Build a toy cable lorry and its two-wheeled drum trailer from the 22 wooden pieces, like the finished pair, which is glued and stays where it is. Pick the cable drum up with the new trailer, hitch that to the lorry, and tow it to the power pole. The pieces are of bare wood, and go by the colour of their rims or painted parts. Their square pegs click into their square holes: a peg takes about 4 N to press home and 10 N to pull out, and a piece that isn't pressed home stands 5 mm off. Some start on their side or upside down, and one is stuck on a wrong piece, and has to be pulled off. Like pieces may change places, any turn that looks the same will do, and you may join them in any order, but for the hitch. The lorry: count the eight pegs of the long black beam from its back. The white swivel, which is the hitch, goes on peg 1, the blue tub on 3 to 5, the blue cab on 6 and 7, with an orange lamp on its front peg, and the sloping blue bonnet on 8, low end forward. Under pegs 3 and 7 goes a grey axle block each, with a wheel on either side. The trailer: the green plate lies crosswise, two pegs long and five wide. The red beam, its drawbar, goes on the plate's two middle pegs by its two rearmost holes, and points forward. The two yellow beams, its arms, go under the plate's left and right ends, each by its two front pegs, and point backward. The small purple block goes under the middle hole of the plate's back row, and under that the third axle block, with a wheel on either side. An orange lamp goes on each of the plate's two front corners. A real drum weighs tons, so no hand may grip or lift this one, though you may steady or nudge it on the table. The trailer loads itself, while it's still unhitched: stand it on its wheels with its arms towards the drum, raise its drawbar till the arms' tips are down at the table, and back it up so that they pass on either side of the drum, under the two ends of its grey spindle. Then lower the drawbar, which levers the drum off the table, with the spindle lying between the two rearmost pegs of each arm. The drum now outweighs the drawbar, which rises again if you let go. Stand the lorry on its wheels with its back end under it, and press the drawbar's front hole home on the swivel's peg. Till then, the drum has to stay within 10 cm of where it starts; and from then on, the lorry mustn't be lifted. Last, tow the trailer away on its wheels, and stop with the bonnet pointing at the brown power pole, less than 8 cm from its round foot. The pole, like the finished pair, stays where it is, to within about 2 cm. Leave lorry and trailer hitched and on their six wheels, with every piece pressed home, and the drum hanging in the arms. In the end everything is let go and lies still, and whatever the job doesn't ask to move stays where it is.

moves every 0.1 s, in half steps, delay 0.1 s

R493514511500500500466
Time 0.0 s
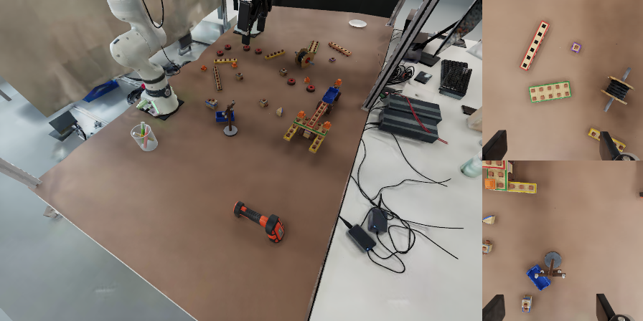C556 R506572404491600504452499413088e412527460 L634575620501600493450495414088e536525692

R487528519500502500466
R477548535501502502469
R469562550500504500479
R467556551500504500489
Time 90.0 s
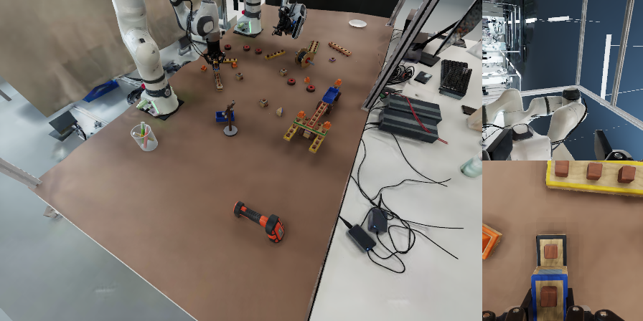C556 R455683557499600501598501518032e412529496 L546622580445452432529412538080e566546670

R496496493
R496500493
R496502495
R496504495
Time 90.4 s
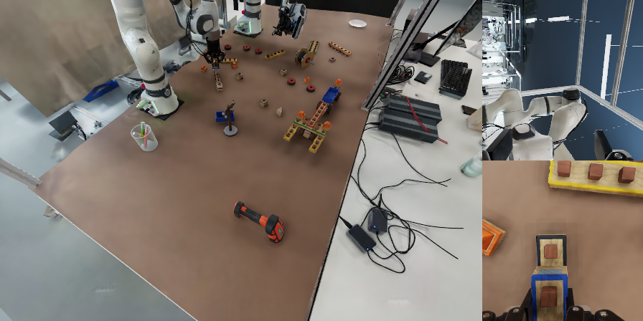C556 R455682556498600501598501519032e411528495 L546622580445452432529412538080e566546670

R497502497
hold
hold
hold
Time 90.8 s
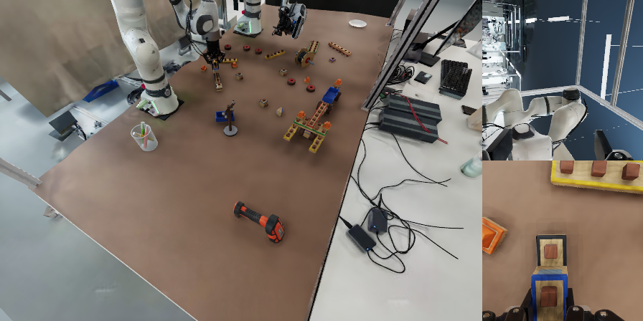C556 R454683556498600500598502519032e411528495 L546622580445452432529412538080e566546670

hold
R501510502
R500518500
R500518500
R501518502
R504516505
R505514506
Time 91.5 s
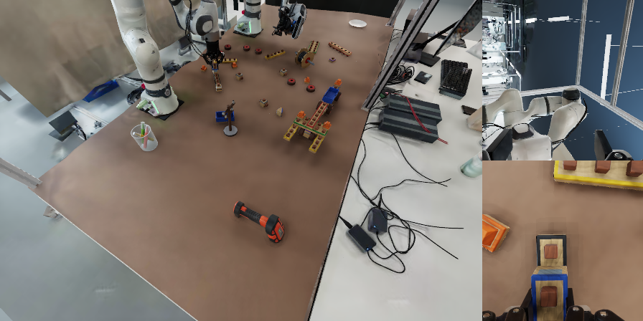C556 R453683555498600500598502519032e411528495 L546622580445452432529412538080e566546670

R506514508502500499514
R506514508502500499514
R505514506502500499514
R507510505500500500507
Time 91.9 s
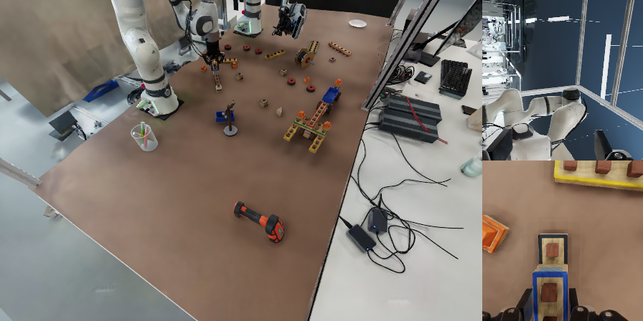C556 R453684555498600500598502520042e411529495 L546622580445452432529412538080e566546670

R505508503
R505504503
R505500503
R504498505
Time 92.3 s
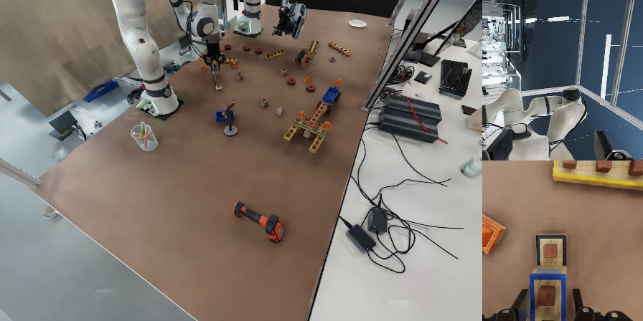C556 R454685555498600500598502520046e413529496 L546622580445452432529412538080e566546670

hold
hold
hold
R497500497
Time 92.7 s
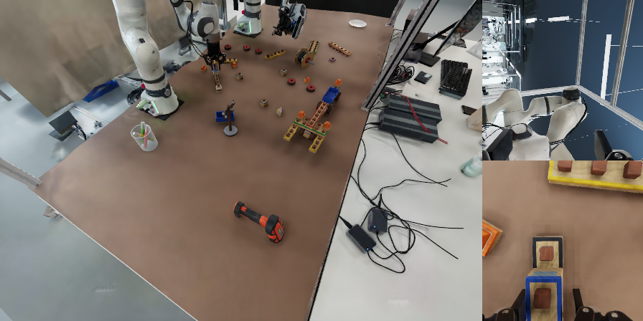C556 R455685556498600501598502519046e413529496 L546622580445452432529412538080e566546670

R497500497
R497482497
R497464497
R512436490500498500508
R526412481500496500508
R545416463500490500505
R557432447500486500500
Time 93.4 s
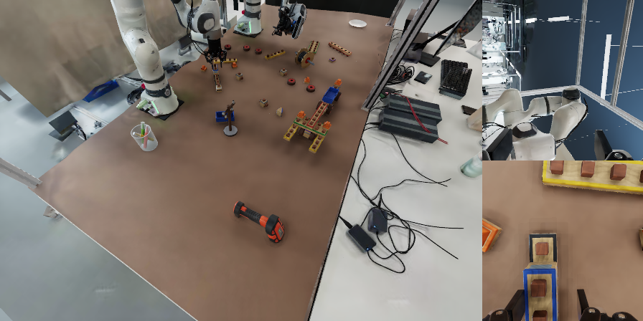C556 R459678555499600500598501519054e409528493 L546622580445452432529412538080e566546670

R564454436501484502500
R543474448500488503500
R540484445501488504500
R539488444501486504500
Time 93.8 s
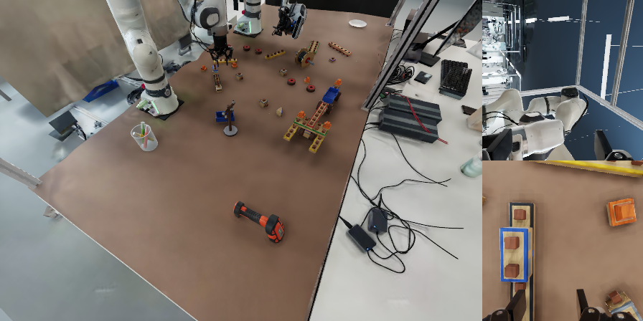C556 R467673547500600500597500523054e406526489 L546622580445452432529412538080e566546670

R547488435501484504500
R536488446501486504500
R539488444501486504500
R541488443503486503500
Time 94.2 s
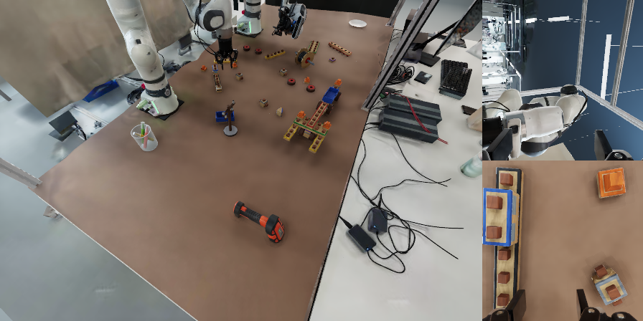C556 R475673539500600499596501528054e408526487 L546622580445452432529412538080e566546670

R547488435503484503500
R535490448503488503500
R538490445503486503500
R540492445501486504500
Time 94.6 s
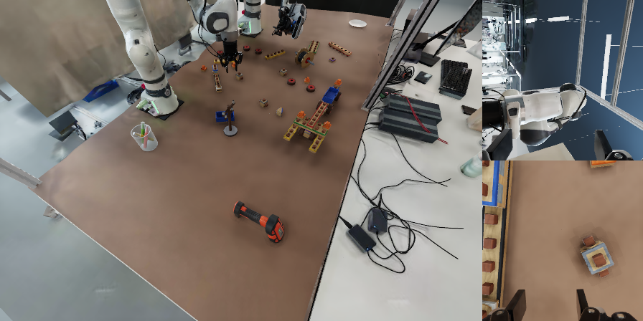C556 R482672529500600500595500532054e409526485 L546622580445452432529412538080e566546670

R550494438501484504500
R540494451501486504500
R546498449501486504500
R549500446501484504500
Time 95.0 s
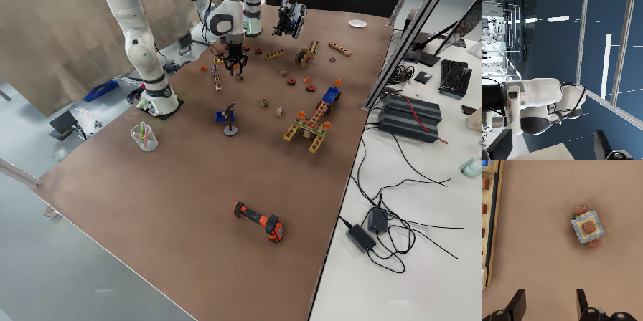C556 R490672520500600500593500536054e411526483 L546622580445452432529412538080e566546670

R557500440501482504500
R544500453501484504500
R548500452500484503500
R551500449500484503500
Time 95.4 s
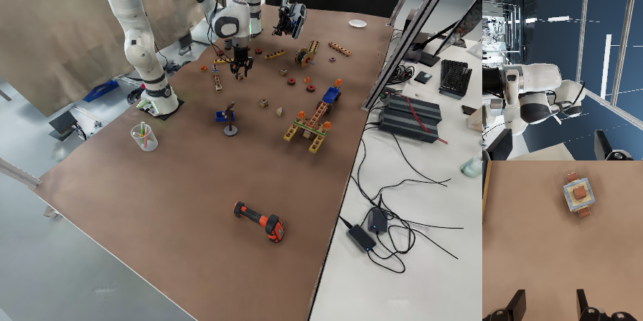C556 R497671512500600500591500540054e414527482 L546622580445452432529412538080e566546670

R561500442500482503500
R547500453501486504500
R550502451501484504500
R553502448501484504500
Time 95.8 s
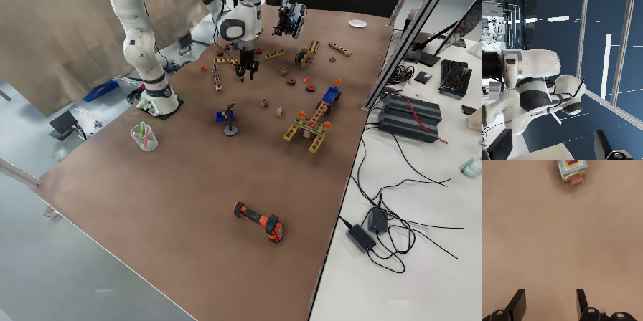C556 R505671504500600499590500544054e418528481 L546622580445452432529412538080e566546670

R561502442503482503500
R548500455503484503500
R551502452503484503500
R554502452501484504500
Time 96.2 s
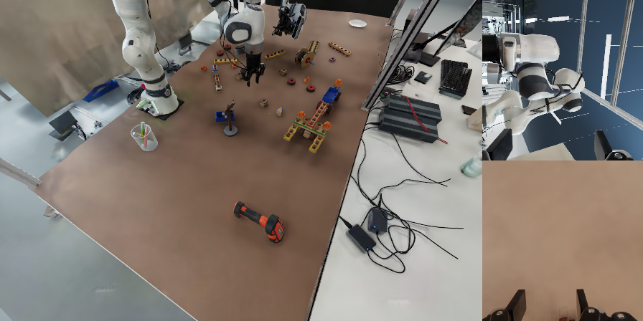C556 R513672494501600499587500549054e423530479 L546622580445452432529412538080e566546670

R562500446501482504500
R549500459501486504500
R552502454503484503500
R556502451503484503500
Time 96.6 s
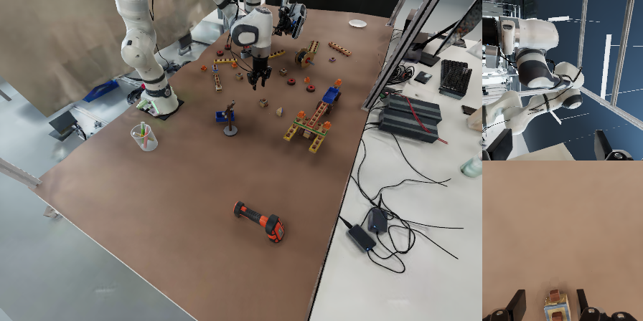C556 R520671487501600499585500553054e427532477 L546622580445452432529412538080e566546670

R563502445503482503500
R551502458501484504500
R554502455501484504500
R558502454501484504500
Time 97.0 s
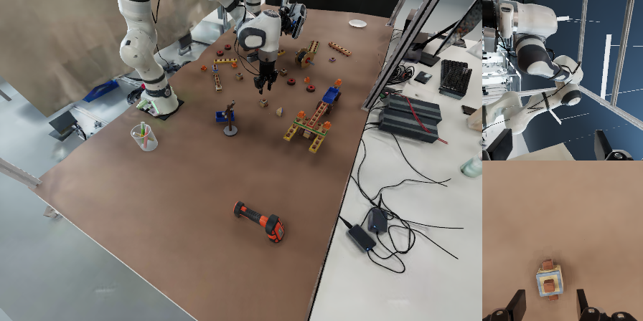C556 R528671479501600499582500557054e432535475 L546622580445452432529412538080e566546670

R564502446503482503500
R552502459503484503500
R554502455503484503500
R552502459503484503500
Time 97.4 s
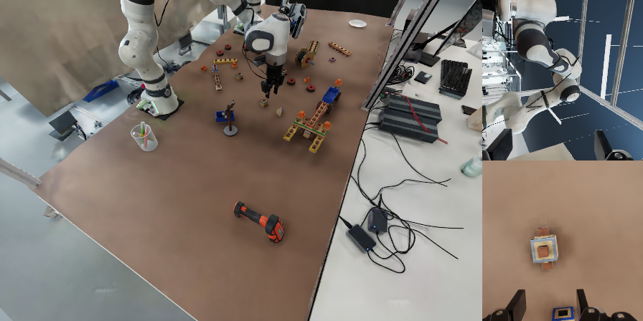C556 R536671470501600498580500560054e437538472 L546622580445452432529412538080e566546670

R553502461503484503500
R542502473503486503500
R538504476503486503500
R533504483504488505500
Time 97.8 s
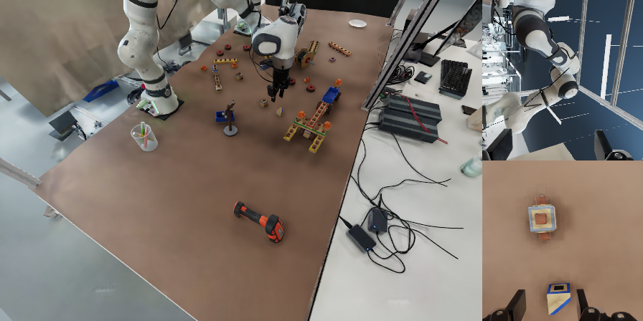C556 R543672463501600498577500563053e441542470 L546622580445452432529412538080e566546670

R528502487504488505500
R527502488504488502500
R522502492504488502500
R516502497504490502500
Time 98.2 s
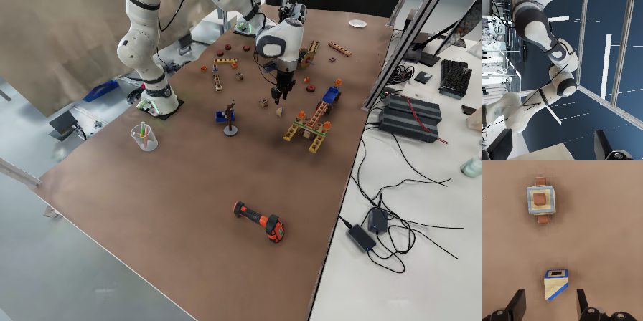C556 R547672460501600498576501565053e444544468 L546622580445452432529412538080e566546670

R510506502504492505500
R508510506504492505500
R506514508504492505500
R506514508504492502500
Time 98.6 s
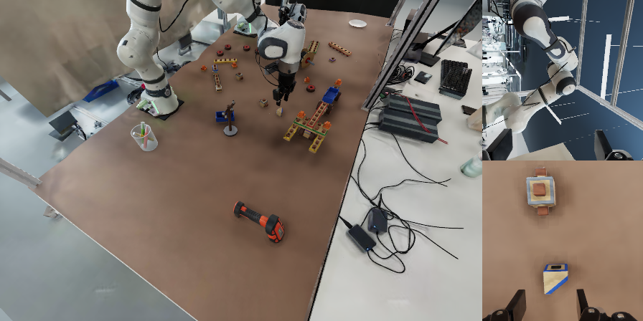C556 R548673458500600498575501566053e446546468 L546622580445452432529412538080e566546670

R504510507504492502500
R504504507504492502500
R505500509503492500500
R506498510503492500500
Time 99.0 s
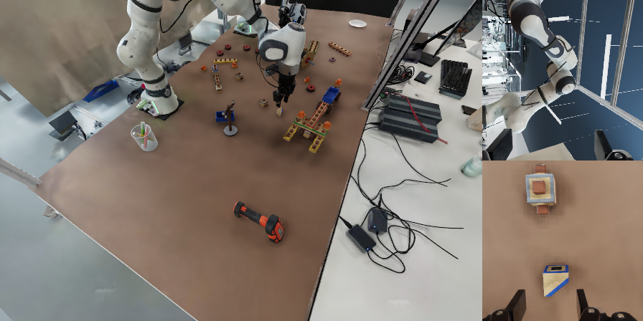C556 R548675458500600498575501566053e447547468 L546622580445452432529412538080e566546670

R505498512503492500500
R503500510504494502500
R501500510504496502500
R499500508
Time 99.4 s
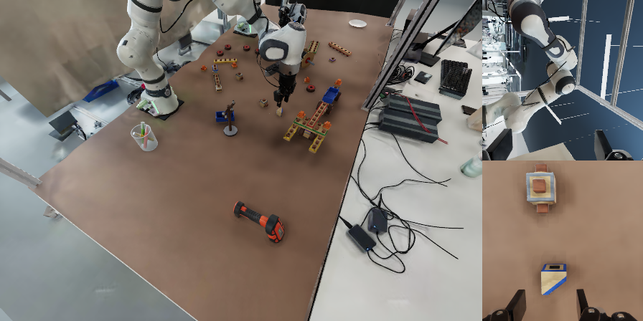C556 R549675458500600498573501568053e447547468 L546622580445452432529412538080e566546670

R499500506
R498500504
hold
hold
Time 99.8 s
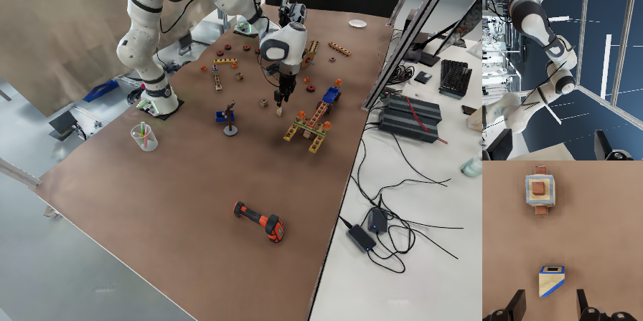C556 R549675459499600499573501569053e447547467 L546622580445452432529412538080e566546670

hold
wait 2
R497510503
R494522502499504498500
R491534502
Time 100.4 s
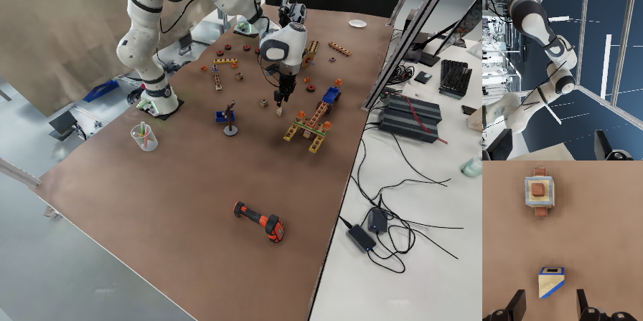C556 R549675459499600500573501568053e447547467 L546622580445452432529412538080e566546670

R491540502499506498500
R494542502499506496500
R498540501499506496500
R500538500498506494500
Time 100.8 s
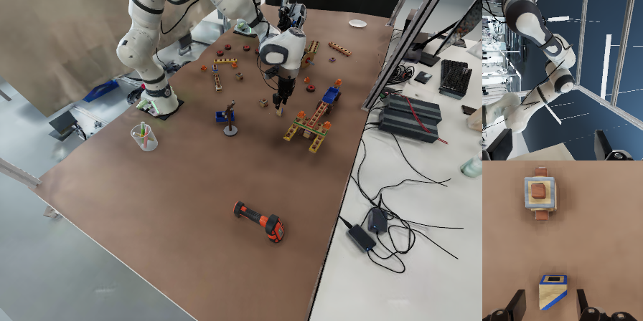C556 R548680460497600500573502568053e449549467 L546622580445452432529412538080e566546670

R500532500498506494500
R502522499498506494500
R502520499498506494500
R502518499498506494500
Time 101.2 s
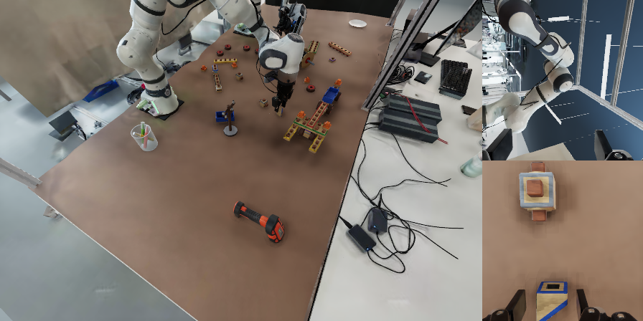C556 R547685460497600501573502568053e451551467 L546622580445452432529412538080e566546670

R503514500498506494500
R503516500498506494500
R504516499498506494500
R504516499498506494500
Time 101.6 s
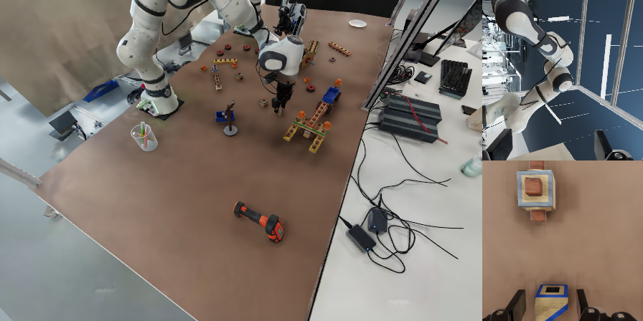C556 R547686460497600501573502568053e451552467 L546622580445452432529412538080e566546670

R504516499498506494500
R504512499498506494500
R504508499498506494500
R504504499498506494500
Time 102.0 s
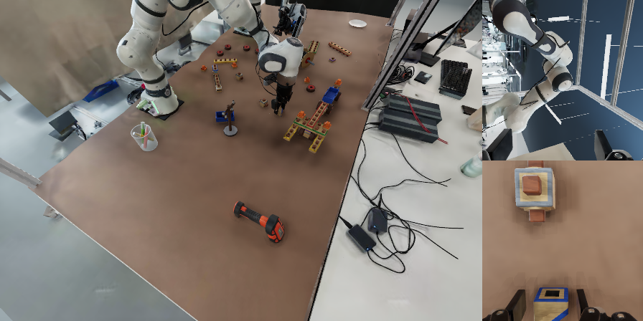C556 R547688460497600501573502568053e452553467 L546622580445452432529412538080e566546670

R504502499498506494500
R502502499498506494500
hold
R494502499
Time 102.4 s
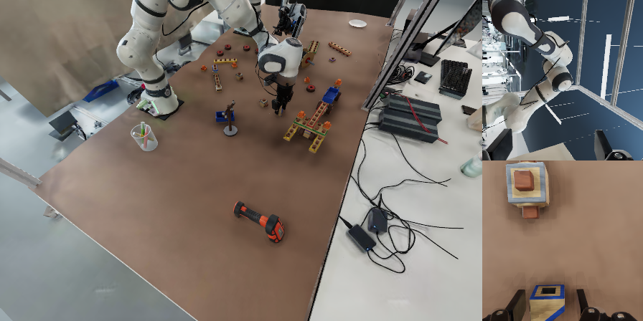C556 R548689460500600501575500566053e452553467 L546622580445452432529412538080e566546670

R494500499
R496496498
R497494497
R499494498
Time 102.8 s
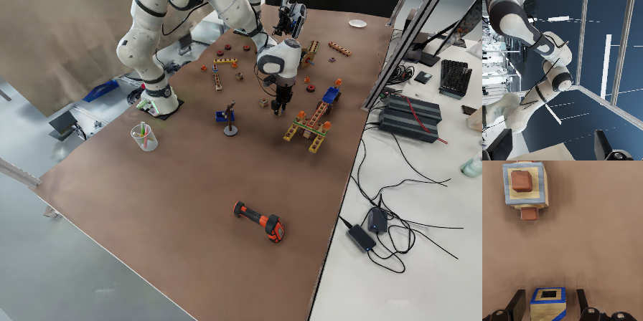C556 R548689460500600500575500566053e452553467 L546622580445452432529412538080e566546670

R499494498
R497494500
R497496500
R497496500
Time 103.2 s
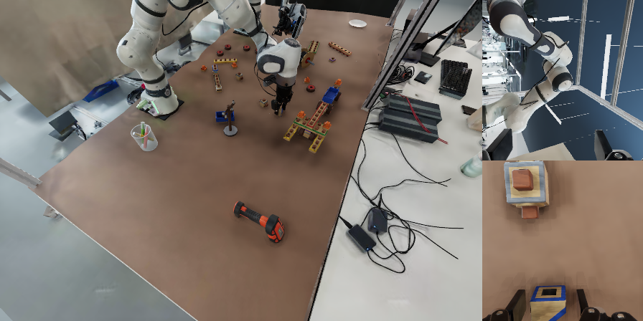C556 R548689460500600500575500566053e452553467 L546622580445452432529412538080e566546670

hold
hold
R497500500500500503460
R498502501500500503460
